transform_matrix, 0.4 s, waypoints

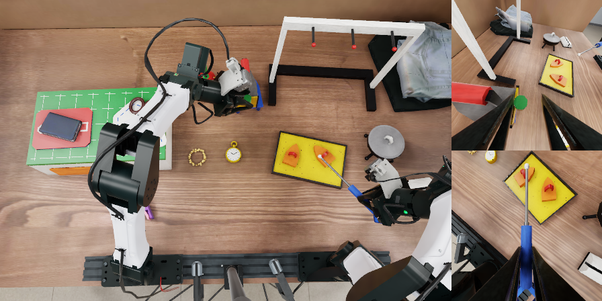R 157 -300 131, 26 40 -88, 56 -80 -20, 16. L 426 -28 133, 6 -86 -51, -99 -13 10, 42. Camera 25 35 903, 32 0 -95, -2 -100 0
right matrix: 0.786 0.564 0.255 0.157 0.443 -0.800 0.403 -0.300 0.432 -0.204 -0.879 0.131; gripper: 0.016
left matrix: 0.158 -0.985 0.062 0.426 -0.499 -0.134 -0.856 -0.028 0.852 0.105 -0.513 0.133; gripper: 0.042

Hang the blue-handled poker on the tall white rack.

right matrix: 0.935 0.306 0.179 0.172 0.199 -0.871 0.450 -0.243 0.293 -0.385 -0.875 0.177; gripper: 0.000
left matrix: -0.006 -0.977 0.213 0.414 -0.447 -0.188 -0.875 0.012 0.895 -0.101 -0.435 0.207
